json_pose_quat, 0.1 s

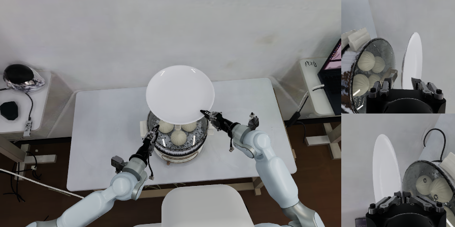R 566 -142 321, 72 59 -37, -27 -25 -93, 7. L 482 58 345, 83 -42 -36, 33 -16 93, 46. Camera 0 18 1390, 47 -2 -88, -8 -100 -2
{"right": {"position": [0.566, -0.142, 0.321], "rotation": [0.506, -0.751, 0.347, -0.245], "gripper": 0.007}, "left": {"position": [0.482, 0.058, 0.345], "rotation": [0.481, 0.701, 0.435, 0.295], "gripper": 0.046}}

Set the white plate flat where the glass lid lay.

{"right": {"position": [0.569, -0.134, 0.320], "rotation": [0.511, -0.754, 0.340, -0.233], "gripper": 0.000}, "left": {"rotation": [0.481, 0.702, 0.435, 0.294], "gripper": 0.045}}
